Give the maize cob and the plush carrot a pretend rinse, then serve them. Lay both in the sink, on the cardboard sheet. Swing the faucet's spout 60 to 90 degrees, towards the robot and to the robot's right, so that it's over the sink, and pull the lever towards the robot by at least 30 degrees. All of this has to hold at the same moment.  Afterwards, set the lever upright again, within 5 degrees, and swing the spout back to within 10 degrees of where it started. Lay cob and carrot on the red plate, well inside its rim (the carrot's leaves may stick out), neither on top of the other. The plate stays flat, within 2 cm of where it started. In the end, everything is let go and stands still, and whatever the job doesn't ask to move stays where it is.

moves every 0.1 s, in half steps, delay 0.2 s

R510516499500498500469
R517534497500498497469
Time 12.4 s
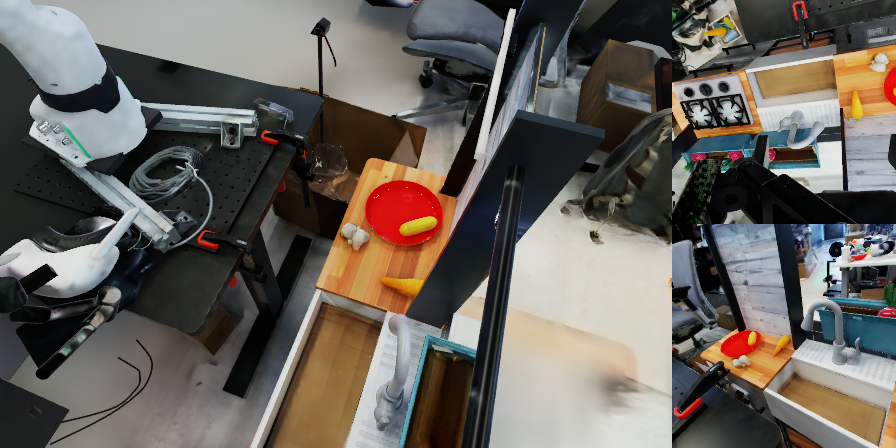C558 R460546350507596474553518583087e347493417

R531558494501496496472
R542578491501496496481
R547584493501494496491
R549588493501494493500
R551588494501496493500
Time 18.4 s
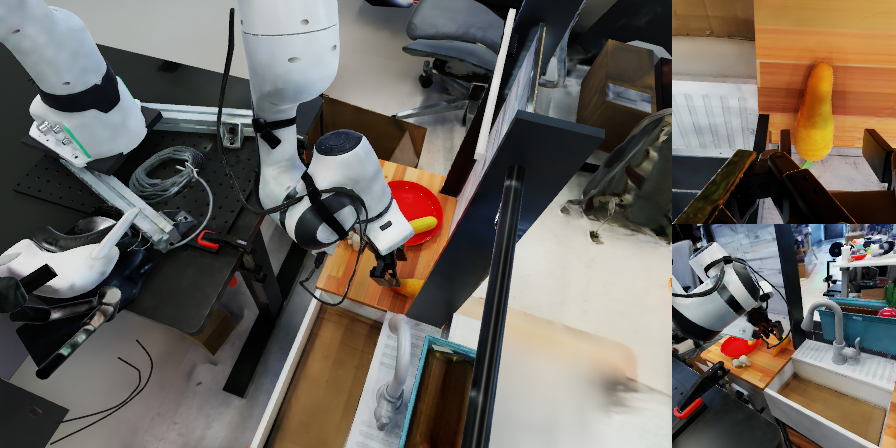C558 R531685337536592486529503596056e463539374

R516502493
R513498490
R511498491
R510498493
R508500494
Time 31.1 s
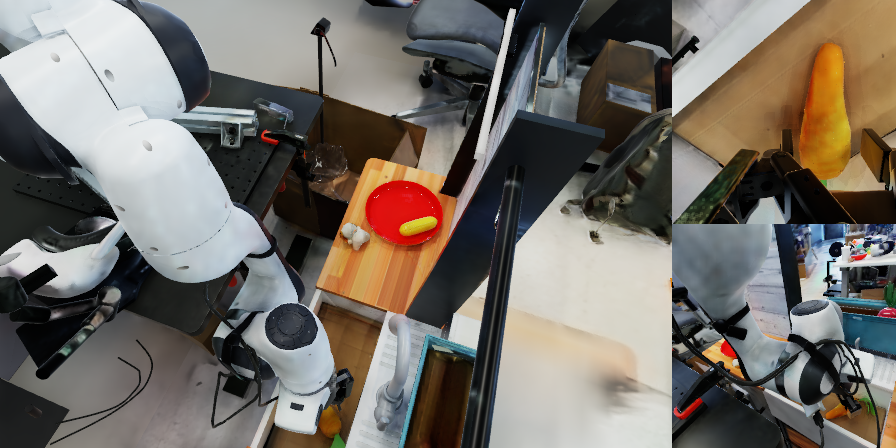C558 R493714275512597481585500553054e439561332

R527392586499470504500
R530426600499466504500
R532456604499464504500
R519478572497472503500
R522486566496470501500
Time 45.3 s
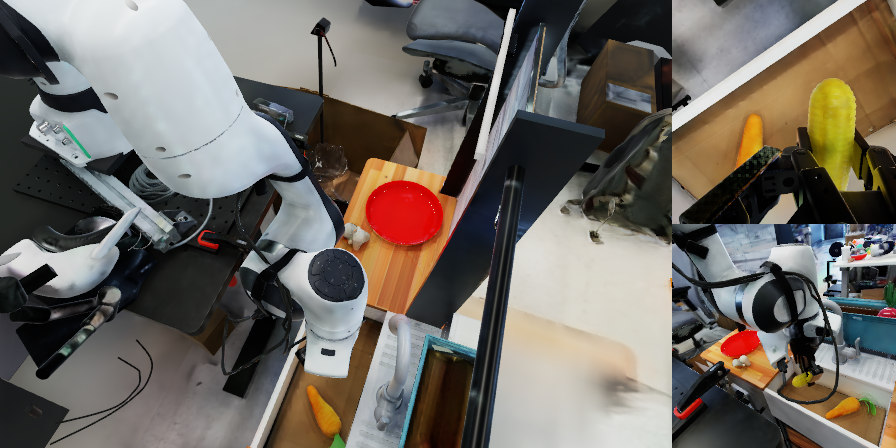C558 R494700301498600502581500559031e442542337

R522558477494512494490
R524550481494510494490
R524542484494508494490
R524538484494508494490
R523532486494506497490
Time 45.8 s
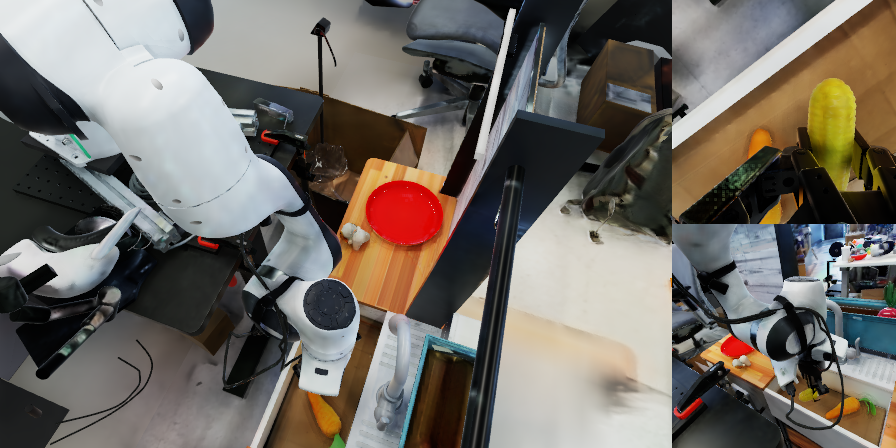C558 R494715299498600503583500556031e443555335

R521522484494506497490
R521516484494506497490
R520512486494506497490
R521510487494506497490
R520510489494506497490
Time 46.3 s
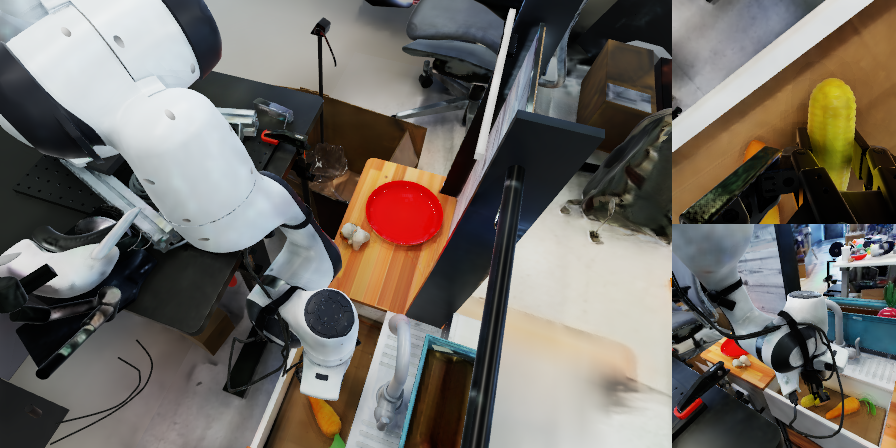C558 R494720299499600503583500555031e443561335

R520508489494506497490
R518504490494504497490
R518498490494504497490
R518492490494504497490
R520488489494504497490
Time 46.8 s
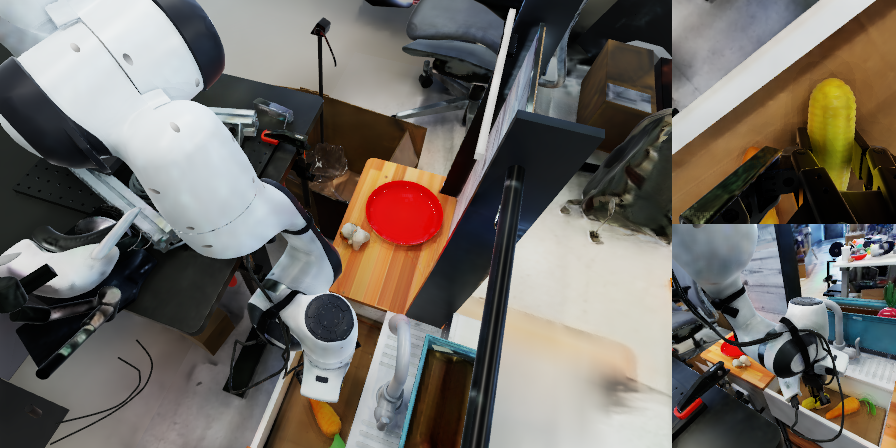C558 R494723299499600503583499555031e443564335

R520488489494504497490
R517490491496504499490
R510492496
R504494499
R499496499
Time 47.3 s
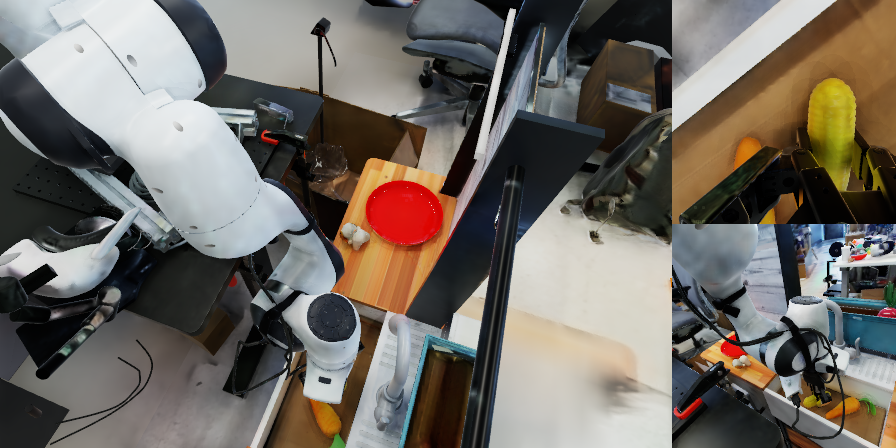C558 R497722297500600501584499554031e443565335

R496496499
R496496499
R497496500
R499496501
R499496501
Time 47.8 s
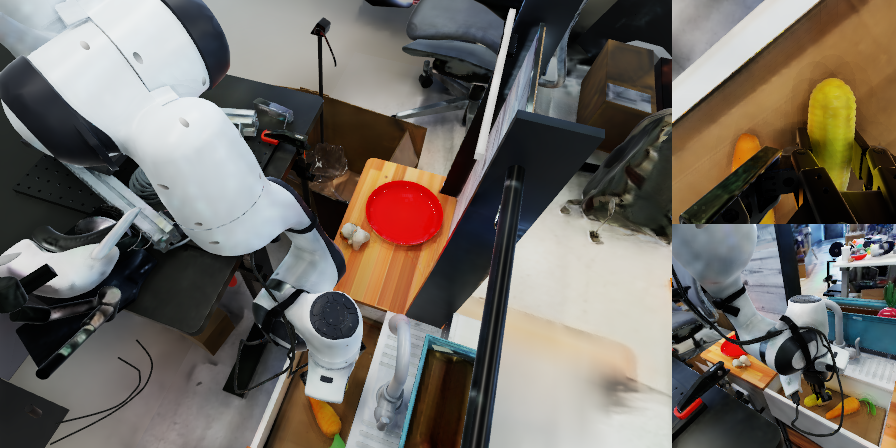C558 R497722297500600500584500554031e444565336

R497496503
R497496503
R497498503
R497498503
R496498504
R496498504
R497498503
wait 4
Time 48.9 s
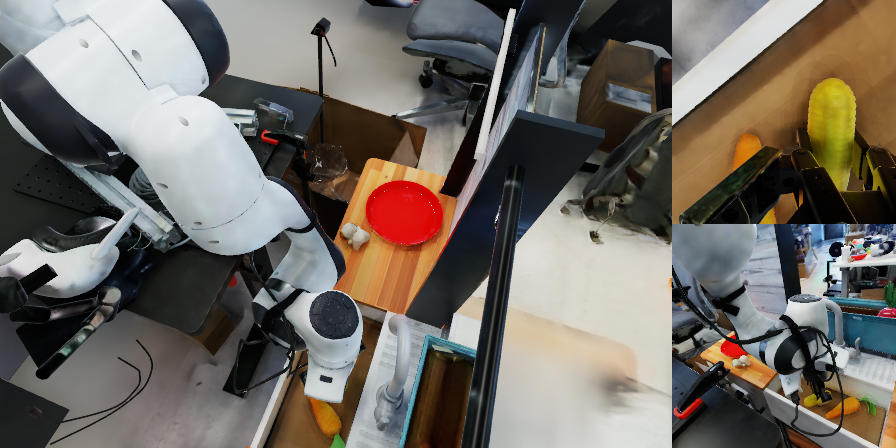C558 R496722297500600500584500553031e444564336

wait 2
R501502501500500500515
R501506501500500500515
R501506501500500500515
R501506501500500500508
R501486501
R501466501
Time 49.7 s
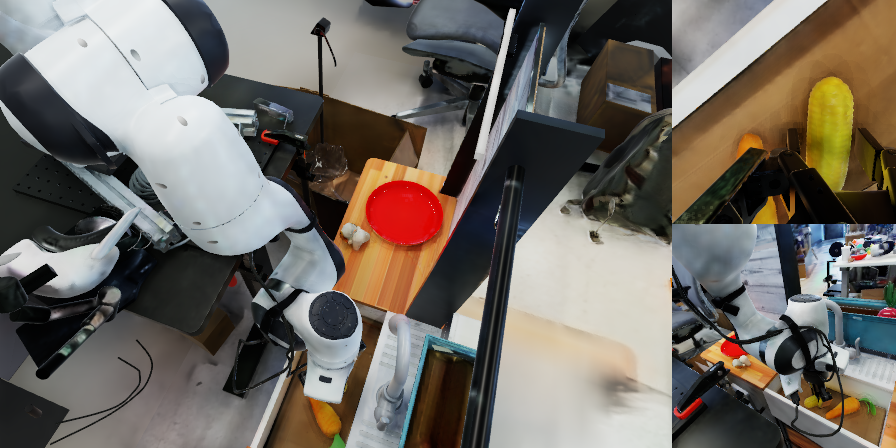C558 R496722297500600500584500553046e444563336

R503424503499502499500
R501386504
R501352507496508493500
R499334513493512490500
R496326521490520485518
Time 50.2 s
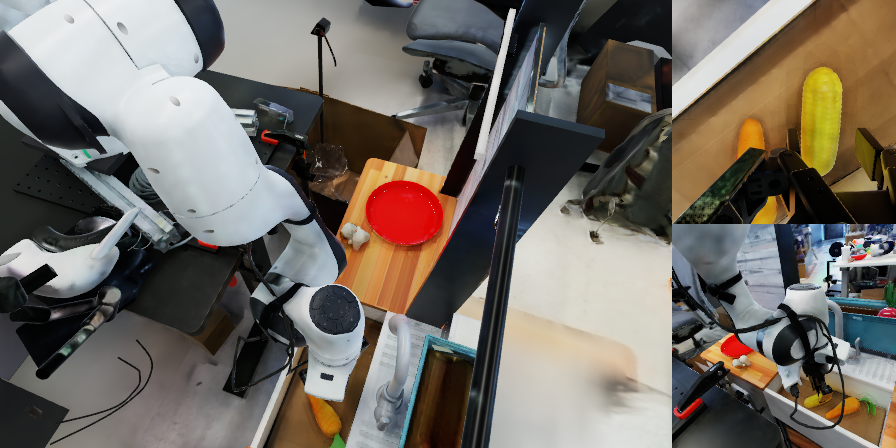C558 R498711296501600499585499553046e443553336

R492326528487524482518
R490330535484530476515
R490334535480534475506
R490340535479538473500
R495342534477540472500
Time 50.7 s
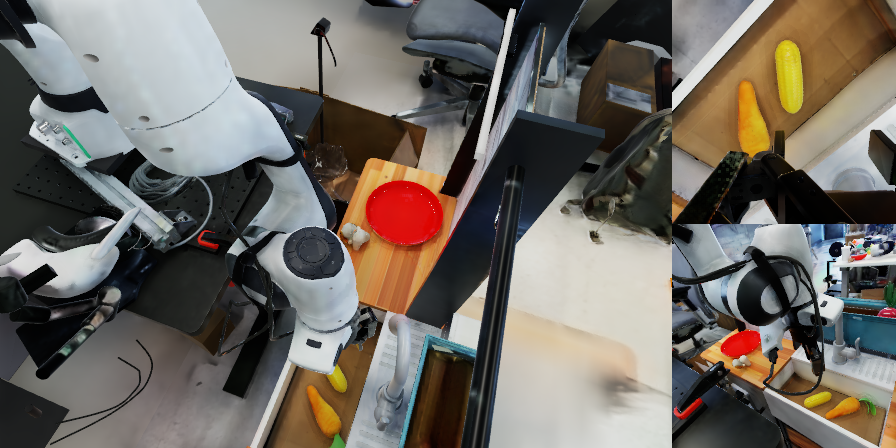C558 R501682298514598490591491541064e441528343

R502342533479540470500
R507342530477540469500
R533348521477538469500
R555356512479536470500
R581400501484526479500
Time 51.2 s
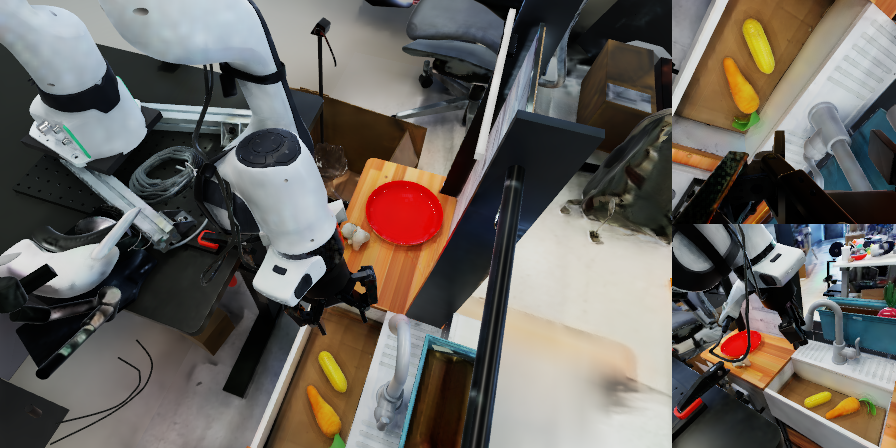C558 R502655303528592472595478520064e441510360

R595444489491516486500
R597480475494508492500
R576500466497504497500
R566522456
R559538457
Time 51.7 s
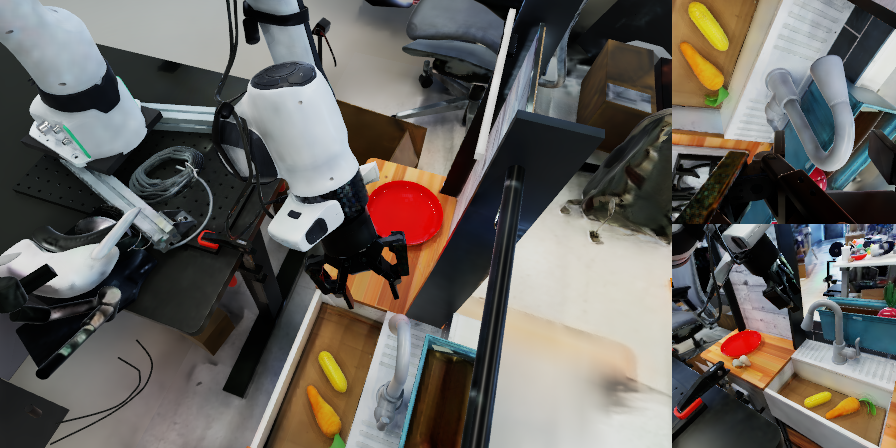C558 R514642304533587464594469512064e444506372

R556546460
R553548463
R552542467
R548534474
R544528478
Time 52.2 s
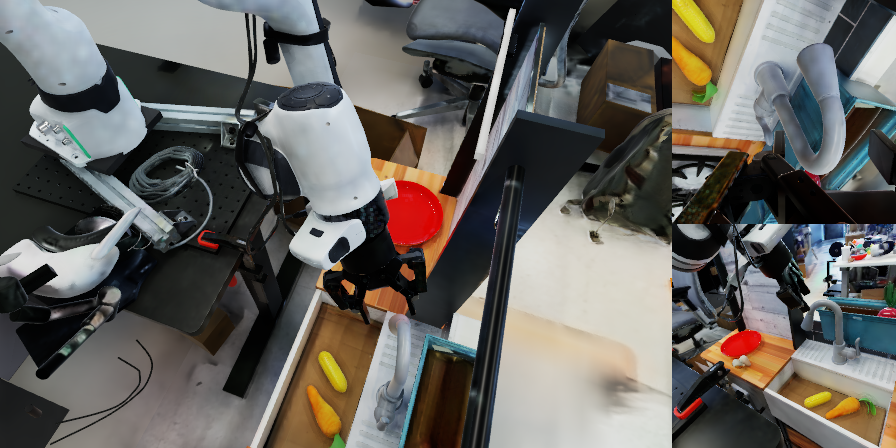C558 R519648300532587463595470511064e448511371

R539526480
R537526483
R535526481
R534526483
R532524484
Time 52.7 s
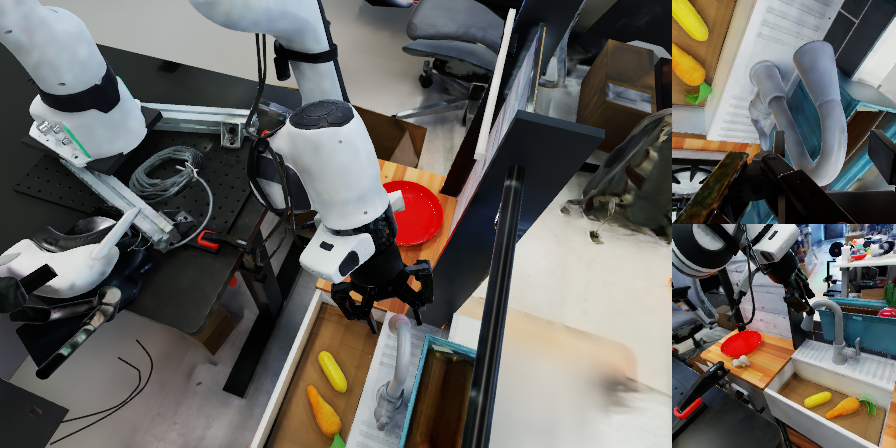C558 R521651298532587463595470511064e450515369

R532518487
R530514490
R528510491
R528510491
R527508493
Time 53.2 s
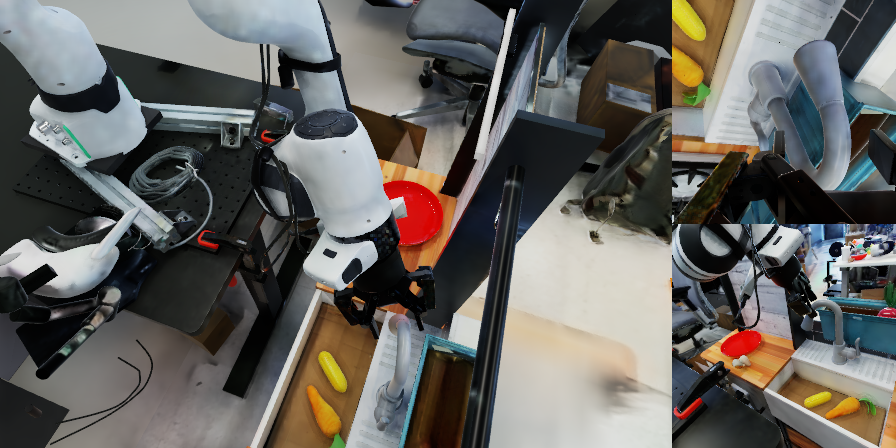C558 R522653297532587462595470511064e451517368

R524508493
R517508494
R508506494
R503502497
hold
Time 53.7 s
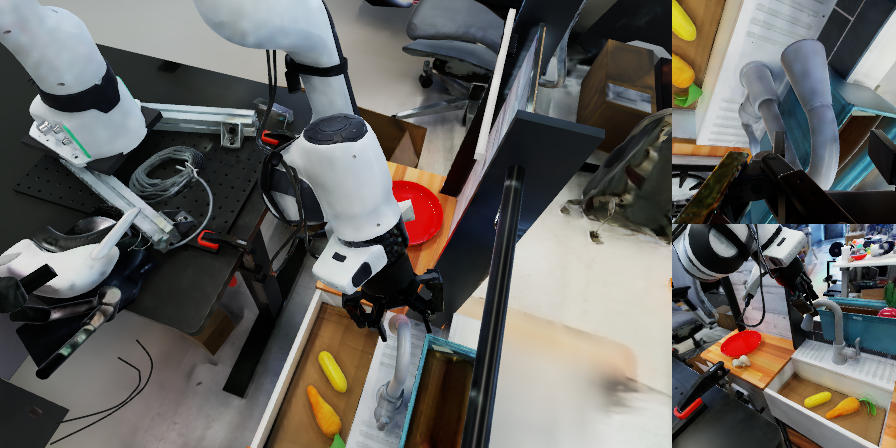C558 R526654296533587463595469511064e452519368

R497496503
R497496503
R497496503
R497496503
R497496503
R497496503
R497496503
R497496503
R497496503
R497496503
R497496503
R497496503
R496498504
R496500504
R496500504
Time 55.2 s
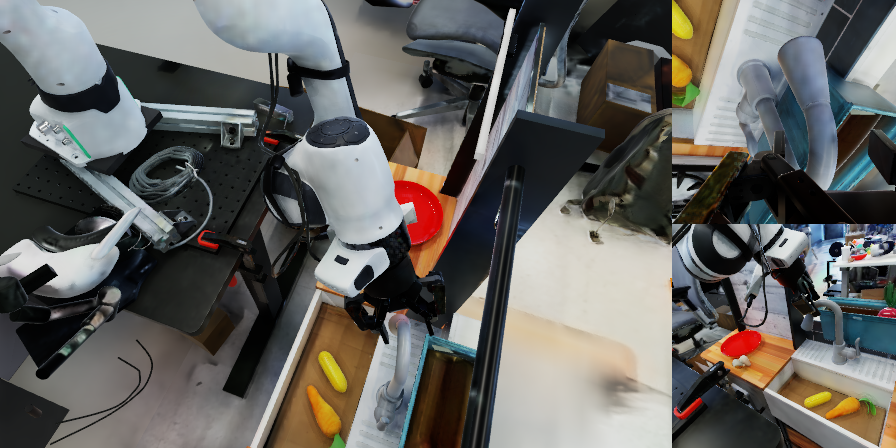C558 R526654295533587462594469511064e452519367

hold
hold
hold
hold
hold
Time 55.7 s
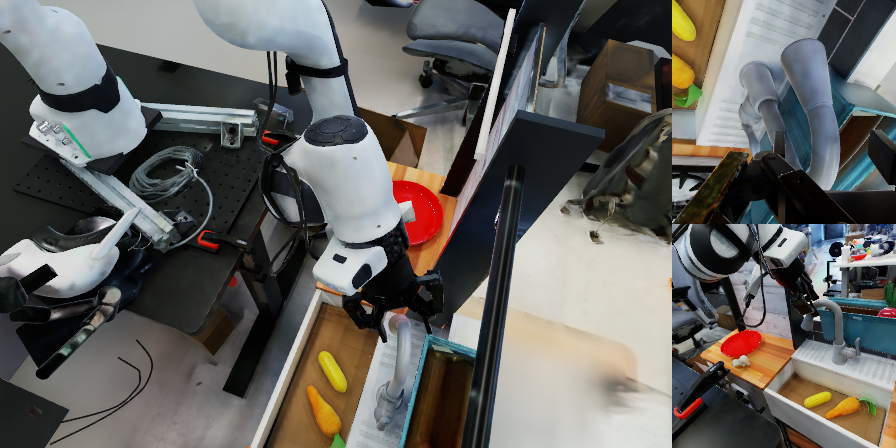C558 R525654296532587463595469511064e452519368

R501500499497500500460
R501500499497500500460
R501500499497500500460
R499500496497500500460
R499500493499502499460
R499500493499502499467
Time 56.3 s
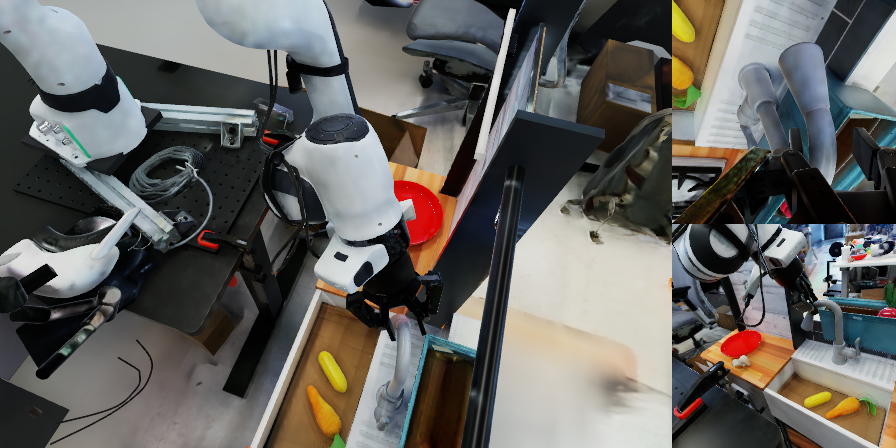C558 R526654296533587463595470512033e452519368

R496500496499492499476
R491500497499482499479
R484502499499466499479
R476502499500454500479
R473502499500446500490
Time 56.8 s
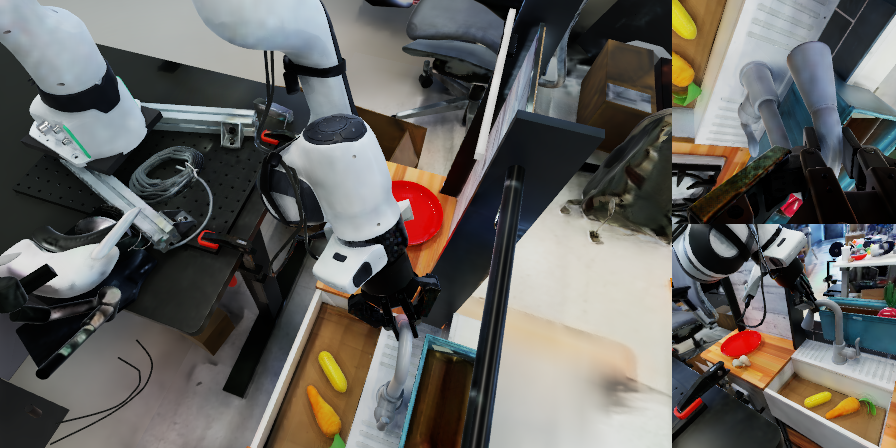C558 R525654296534587464594470517021e450518364

R472502497500444500490
R472502495499442499490
R472502492499442499490
R473502490499444499490
R474502489499444499490
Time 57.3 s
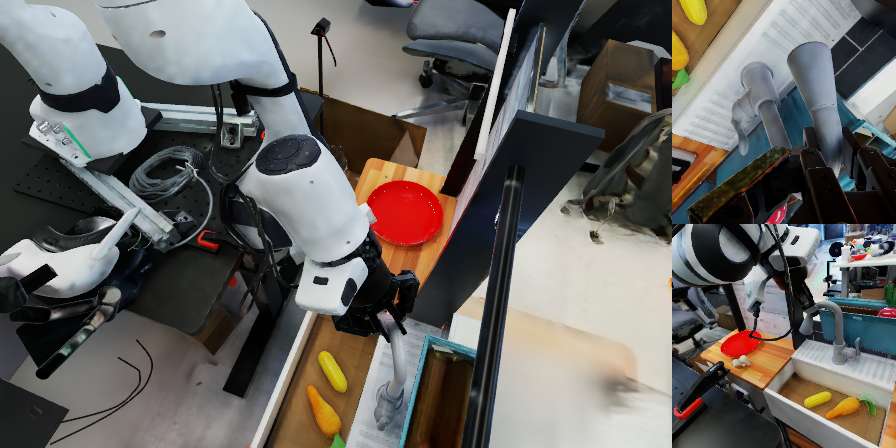C558 R520654297543587477584471547021e437516348

R476502487499446499490
R477502486499444499490
R479502485499444499490
R479502482501444499490
R481502482501444499490
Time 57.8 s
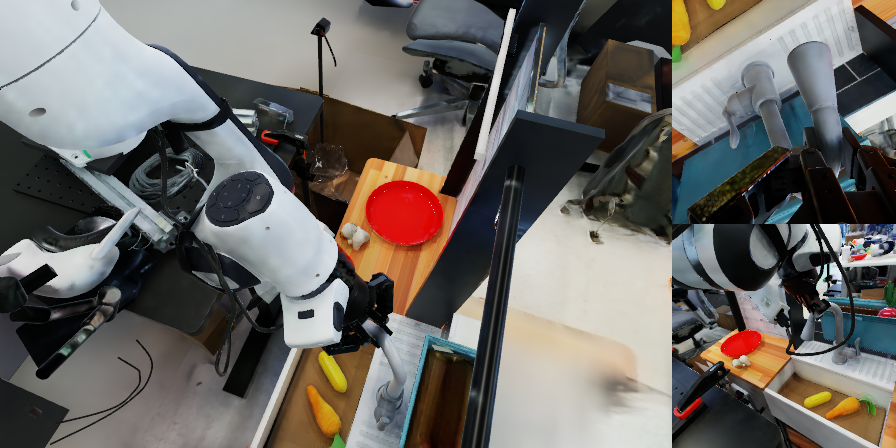C558 R514654295548587492563472572021e418520331

R484500482501446496490
R490502485501460496490
R494502486501464496490
R494502486501466496490
R494502486503464497490
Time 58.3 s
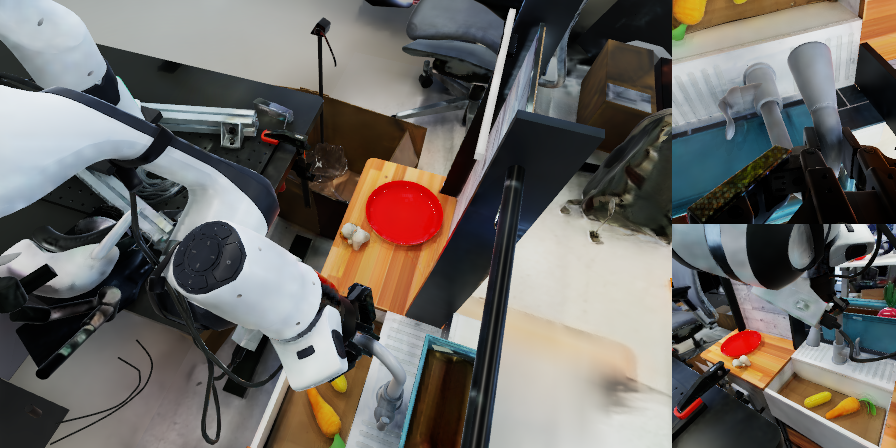C558 R511654292547588505539473588021e398529319

R494502486503464497490
R496502484504464496490
R499502490504474496490
R503502494504484496490
R506502497504492496490
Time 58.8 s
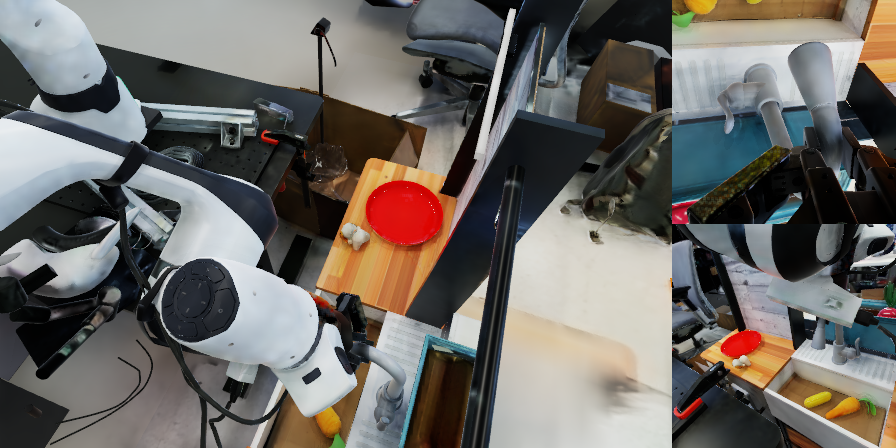C558 R509654290544589514521474594021e390535316

R506502500504496496490
R506502500504496496490
R506502500504496496490
R506502500504496496490
R506502500504498496490
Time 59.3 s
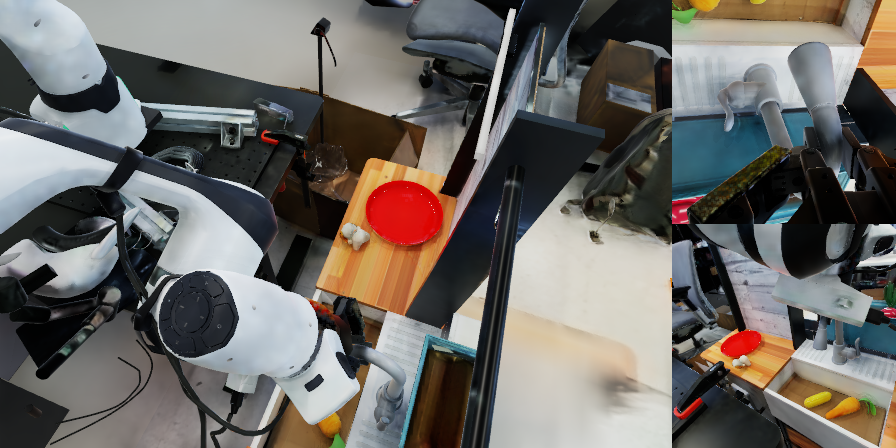C558 R508654289544588515519474595021e389536316

R507502501504498496490
R507502501504500496490
R507502501504500496490
R507502501504500496540
R507502501504500496540
R507500501504500496540
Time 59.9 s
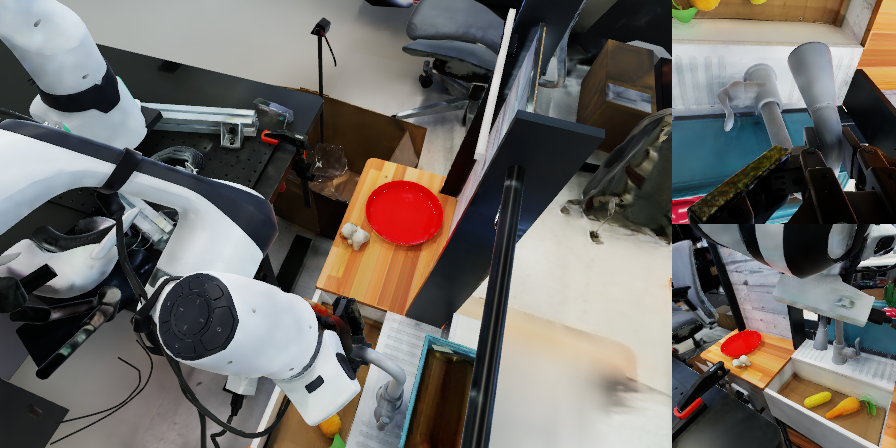C558 R508654289544589516518474595022e389537316

R508494491501500493534
R498472479501502496525
R486454472500504497516
R464440456503506503508
R447434445504506507500
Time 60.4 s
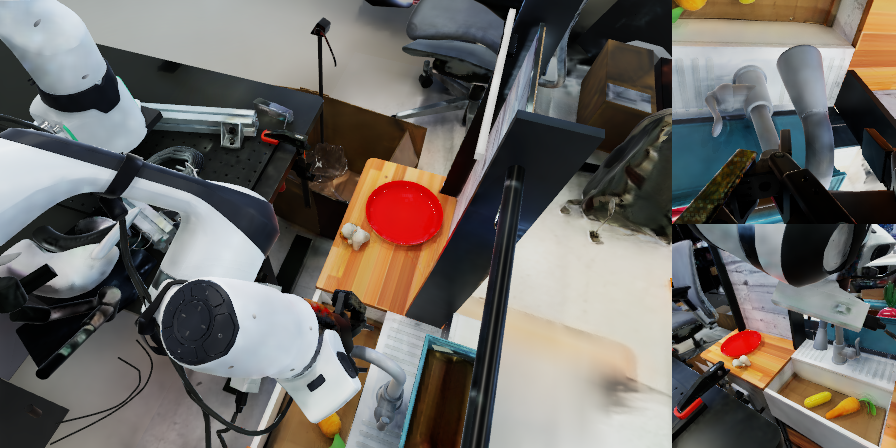C558 R509654290546587519517471594064e386539315

R439454428504506510500
R439474414503506511500
R447494411501506510500
R465516413503506511500
R481534414504506510500
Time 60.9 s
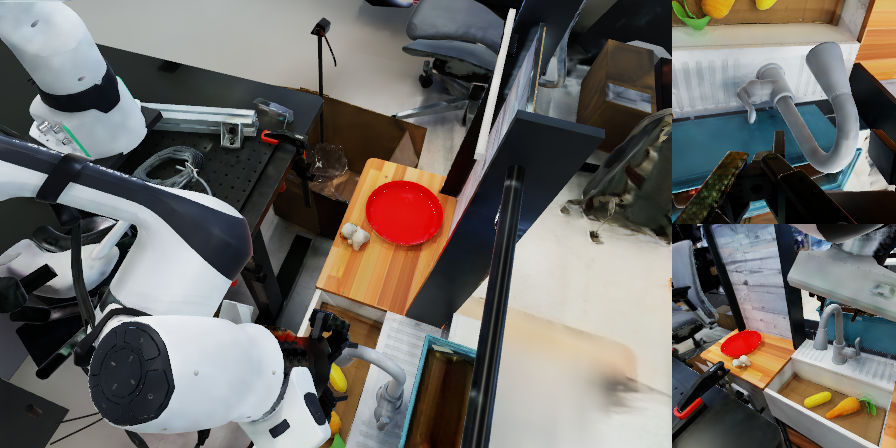C558 R499647277544587521522467592064e380539315

R491544418506506508500
R519562440506506508474
R545576463506506508474
R562580480504506510478
R572582490504506510487
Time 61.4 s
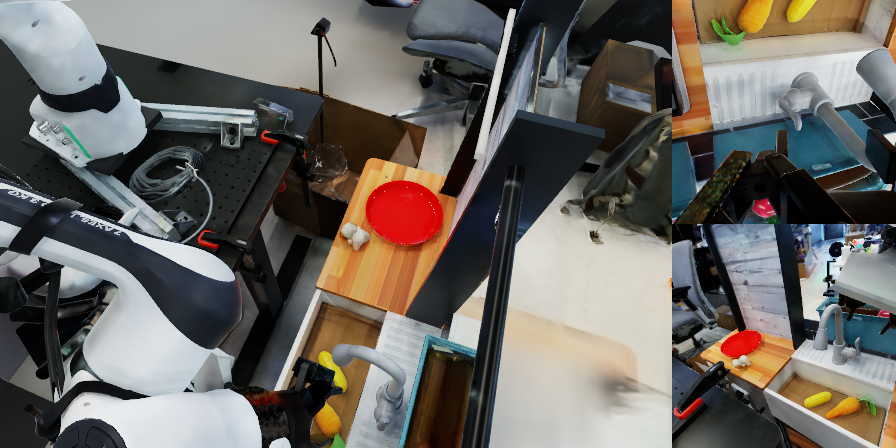C558 R497653268542588523526464590051e384544314

R573580491503508511500
R566576490503510511500
R545554486501510510500
R535548484500508508500
R527542481499508507500
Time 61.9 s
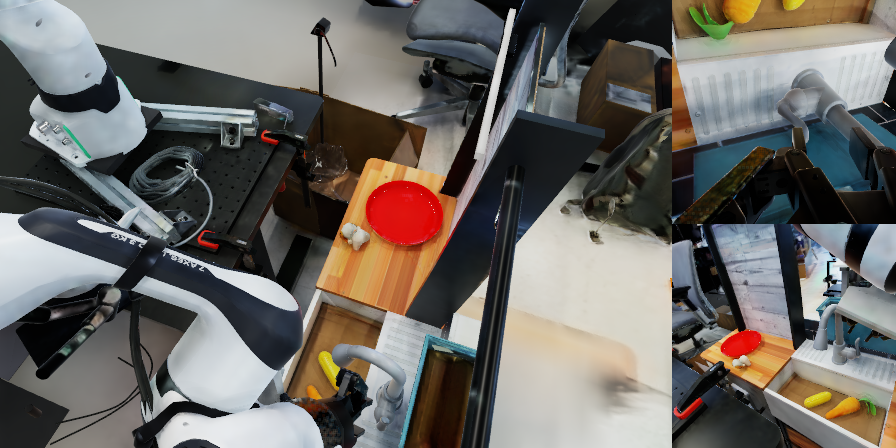C558 R510667270540588526527461588038e396555313

R523540483497508509500
R523538486497506509500
R523534489496506507500
R518526487496506507500
R514522486496506507500e541500510
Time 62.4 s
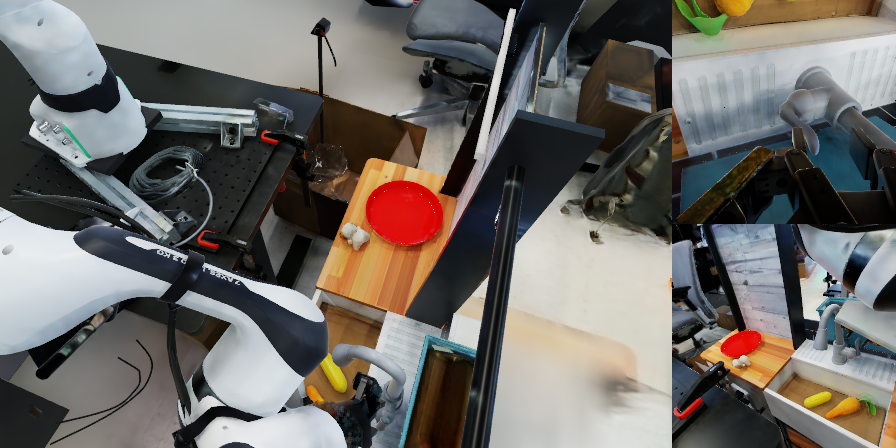C558 R514674271540588527529460587038e402562314

R513518484496506507500e541496510
R511516483494504506500
R514514483493502504500
R513514482492502503500
R510510482492502503500
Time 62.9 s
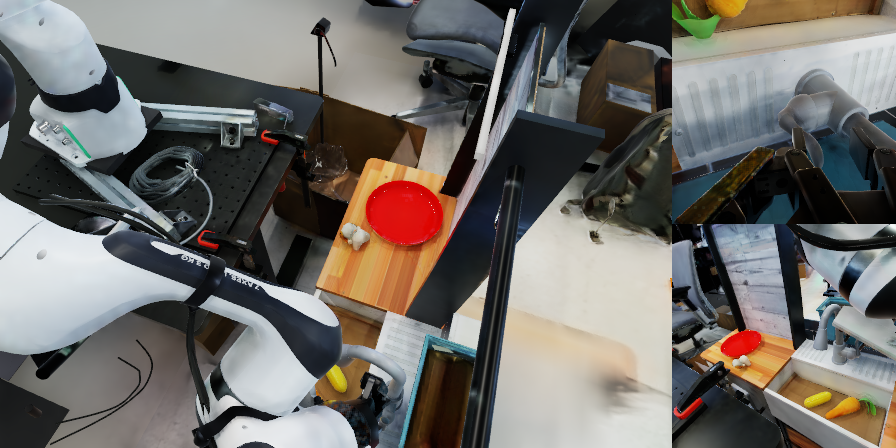C558 R516678272539588528530459586038e406564315

R508508480492502503500
R507504479493502501500
R507502479493502501500
R506502480493502501500
R504500482492502503500
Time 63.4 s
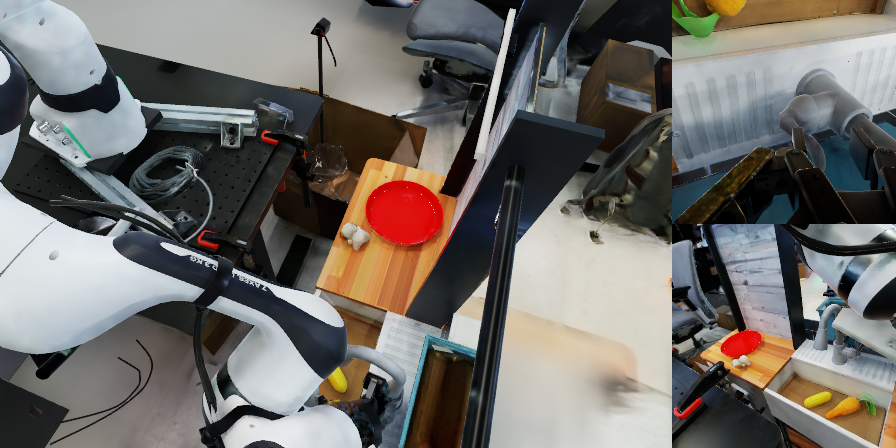C558 R517679272539588528530459586038e408565315

R506500486494502503500
R504498490
R501496493
R497496494
R494496497
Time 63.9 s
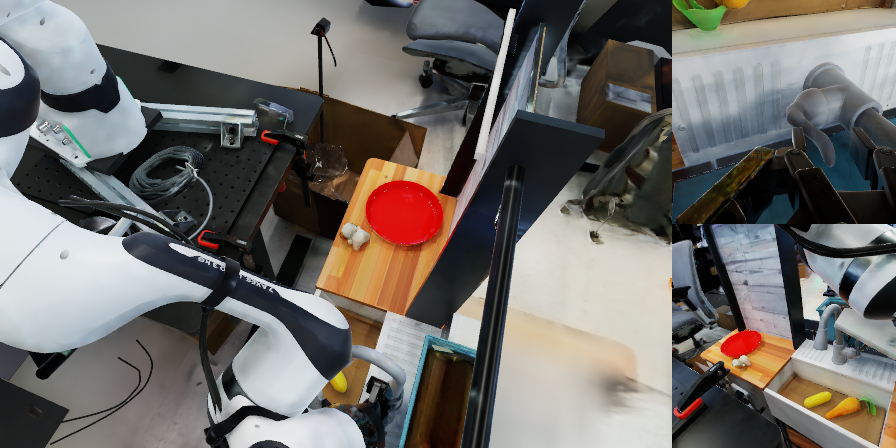C558 R518680270539589525531462587038e409565316

R492496500
R494496503
R496498504
R497498509
R497500509
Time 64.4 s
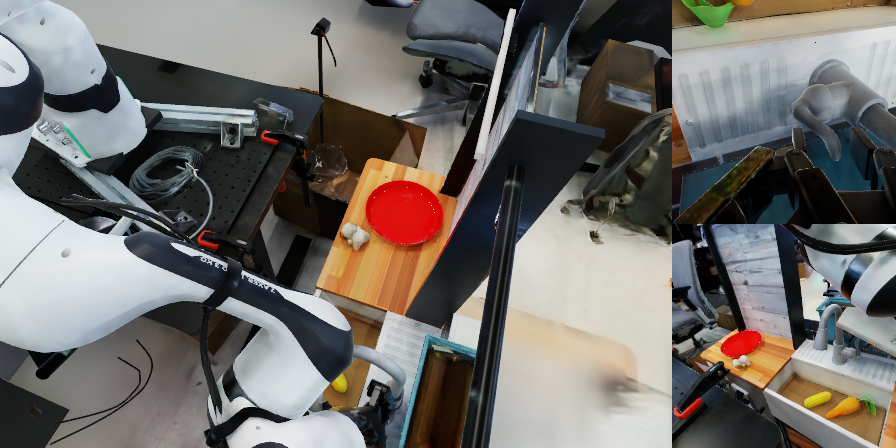C558 R518679269538589524532463587038e410565316

R497500509
R497500506
R497498503
hold
hold
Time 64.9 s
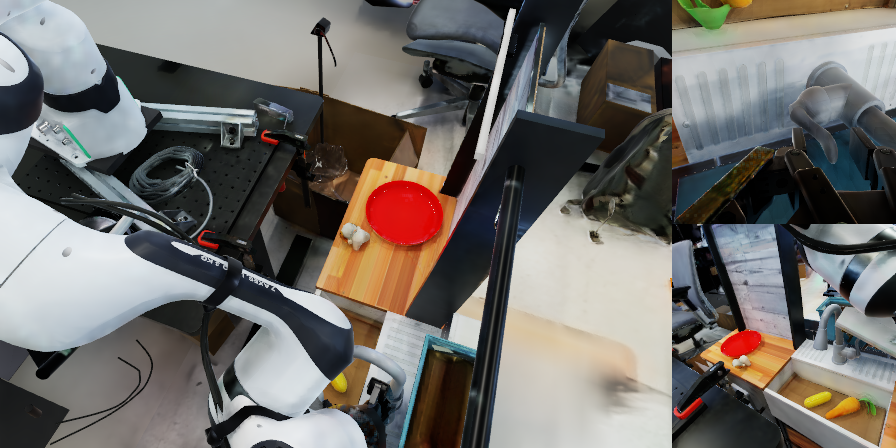C558 R518679270538589525531462587038e410565316

hold
hold
hold
R500500500500500500462
R501498501500500500462
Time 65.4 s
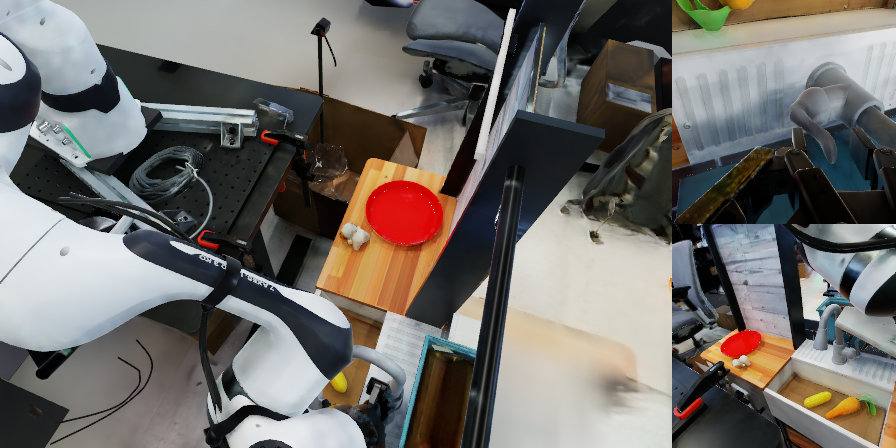C558 R517679269538589525532462587038e409564316

R501500501499500499465
R501500501499500499474
R501500499499500499483
R501498501500500500486
R500498503497500492486
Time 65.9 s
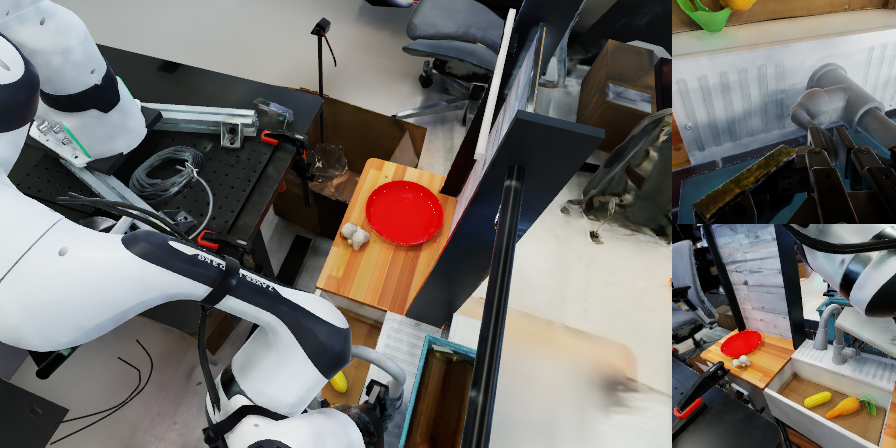C558 R517679269538589525532462587014e408564315

R496500504494500483486
R492500506490500470490e445496488
R487500507486498461490e425506485
R484500507483498455490
R483502509483496452490
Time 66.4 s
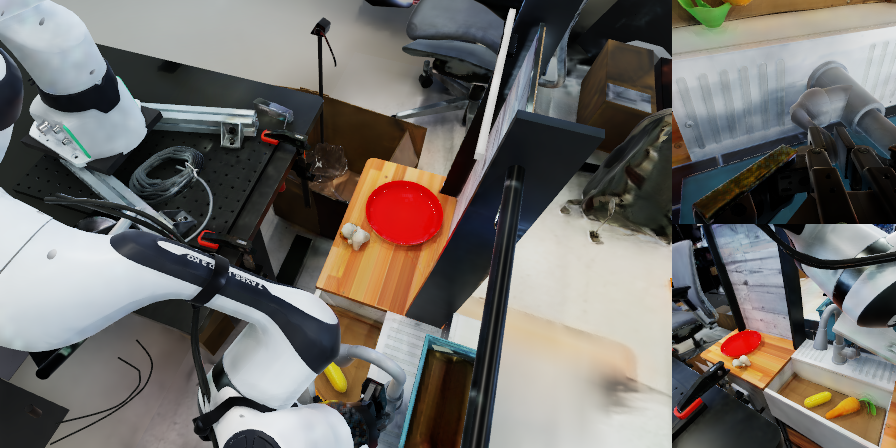C558 R516679270546586521529463588014e403564314

R483502509483496449490
R484504507484496451490
R489502506488496460490e425564505
R489502506488496463490
R489504506488496460490
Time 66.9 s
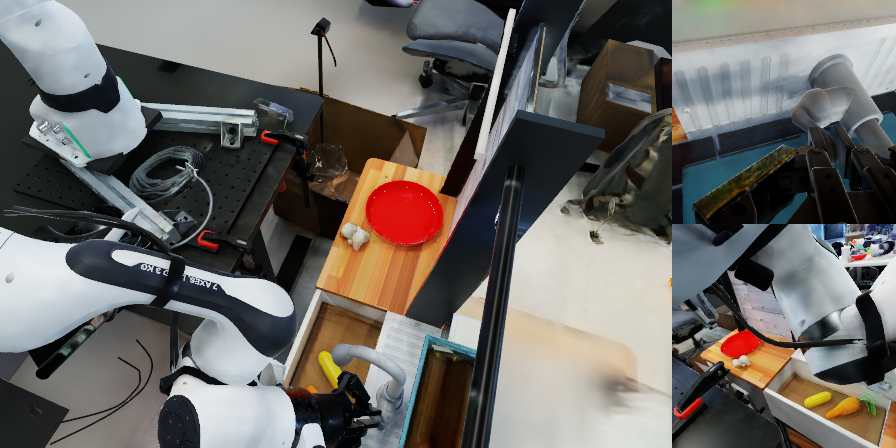C558 R513680271568573512520466592014e390571313

R492502506490496468490
R492502506491498466490e441574523
R492502506491498466490e451564522
R494500506494498475490
R496500504497498483490
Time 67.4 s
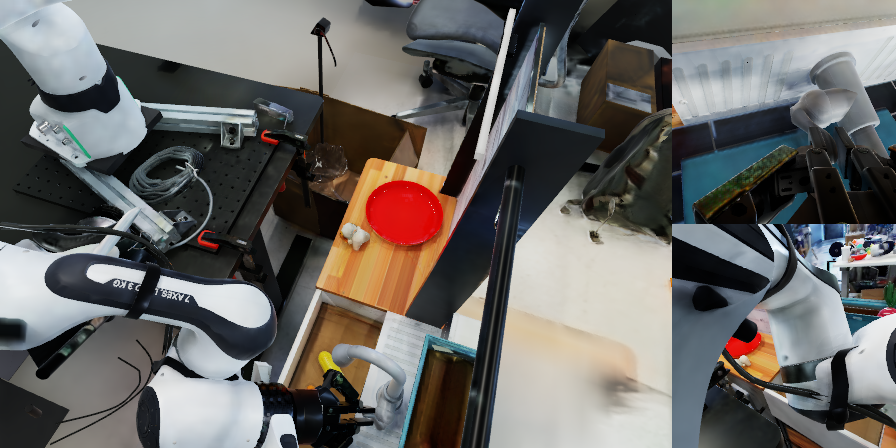C558 R511681271580559508513469594014e380581315

R499498504499498490490
R500496503499498493490
R500496503499498493490
R500496503499498493490
R500496503499498493490
